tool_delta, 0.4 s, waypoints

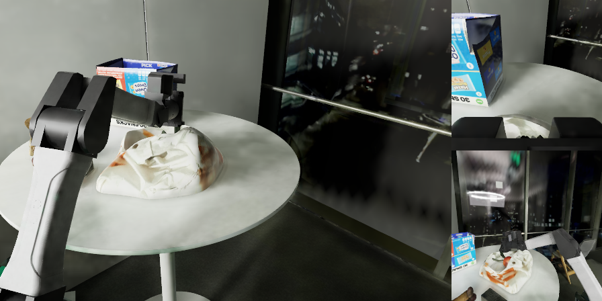R -138 328 898, 11 21 97, 99 0 -11, 12. Camera 442, 2 43 90, 100 -5 0

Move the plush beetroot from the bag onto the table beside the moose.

R585446492506510494488
